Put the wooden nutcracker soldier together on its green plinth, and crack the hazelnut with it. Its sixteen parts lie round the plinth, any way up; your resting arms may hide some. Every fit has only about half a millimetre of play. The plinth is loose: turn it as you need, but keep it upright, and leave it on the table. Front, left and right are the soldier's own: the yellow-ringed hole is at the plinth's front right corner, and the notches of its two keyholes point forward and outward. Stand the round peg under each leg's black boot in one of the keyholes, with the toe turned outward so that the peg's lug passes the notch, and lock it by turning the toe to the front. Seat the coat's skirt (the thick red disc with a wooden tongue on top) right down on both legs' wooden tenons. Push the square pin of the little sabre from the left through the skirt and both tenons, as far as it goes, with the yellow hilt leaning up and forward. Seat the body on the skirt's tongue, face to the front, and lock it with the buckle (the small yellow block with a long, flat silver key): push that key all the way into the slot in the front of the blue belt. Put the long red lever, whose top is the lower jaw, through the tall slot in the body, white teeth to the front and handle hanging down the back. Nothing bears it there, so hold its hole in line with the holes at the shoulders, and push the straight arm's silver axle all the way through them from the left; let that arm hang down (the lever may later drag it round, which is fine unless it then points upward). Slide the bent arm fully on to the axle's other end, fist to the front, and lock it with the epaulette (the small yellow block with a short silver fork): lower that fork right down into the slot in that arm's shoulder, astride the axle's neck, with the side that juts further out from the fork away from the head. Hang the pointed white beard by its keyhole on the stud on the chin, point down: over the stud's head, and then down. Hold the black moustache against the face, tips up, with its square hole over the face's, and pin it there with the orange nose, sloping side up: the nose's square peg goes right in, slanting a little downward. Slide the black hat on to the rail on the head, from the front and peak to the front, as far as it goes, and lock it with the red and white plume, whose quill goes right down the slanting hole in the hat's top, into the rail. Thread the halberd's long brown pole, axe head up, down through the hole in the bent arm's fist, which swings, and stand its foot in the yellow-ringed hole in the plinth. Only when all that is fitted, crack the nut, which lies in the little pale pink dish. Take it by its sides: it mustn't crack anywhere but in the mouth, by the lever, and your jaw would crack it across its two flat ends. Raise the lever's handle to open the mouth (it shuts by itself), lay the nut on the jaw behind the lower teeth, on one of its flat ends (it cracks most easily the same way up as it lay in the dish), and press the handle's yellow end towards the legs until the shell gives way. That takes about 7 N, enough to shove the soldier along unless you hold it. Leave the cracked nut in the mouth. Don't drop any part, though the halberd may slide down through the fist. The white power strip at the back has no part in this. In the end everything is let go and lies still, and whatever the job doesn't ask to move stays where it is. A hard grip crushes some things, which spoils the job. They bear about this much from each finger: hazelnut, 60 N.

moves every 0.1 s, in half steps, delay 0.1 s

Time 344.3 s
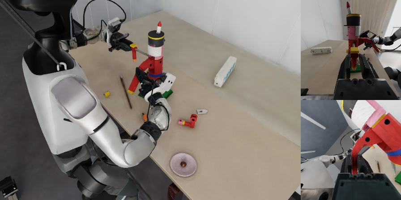C544 R488616413452463580544568558011e486630337 L481617445578499437437502422020e410612447

R512502512498498501490
R512500512
R510500513
R509500511
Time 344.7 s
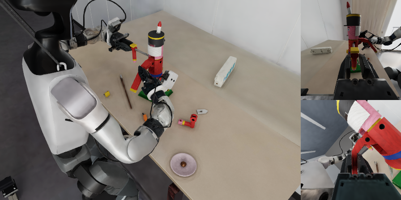C544 R490616415452464580544569558011e487629340 L481617445578499437437502422020e410612447

R509500511
R510500513
R510500513
R510500513
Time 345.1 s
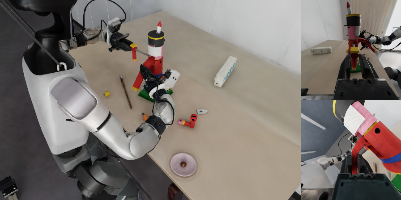C544 R492616418452464580544569558011e489628342 L481617445578499437437502422020e410612447

R510500513
R510498513
R509498511
R506498506
